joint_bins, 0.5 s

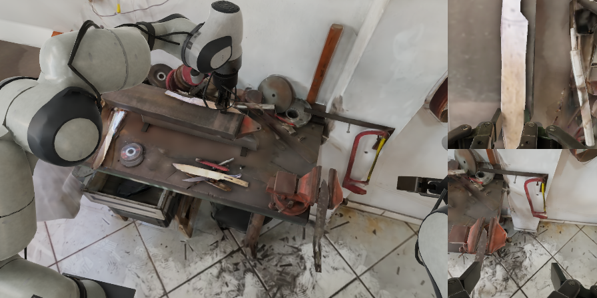R joints -5 -65 -7 -163 -2 125 -10, 345 -406 393, 47 0 -88, 1 -100 1, 88. L joints -5 36 -23 -83 14 116 -116, 647 73 193, -1 0 -100, 100 -8 -1, 29. Camera 0 -55 957, 53 11 -84, 20 -98 0

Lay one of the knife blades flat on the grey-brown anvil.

128 128 128 128 128 128 128 255 128 128 128 127 128 128 128 64
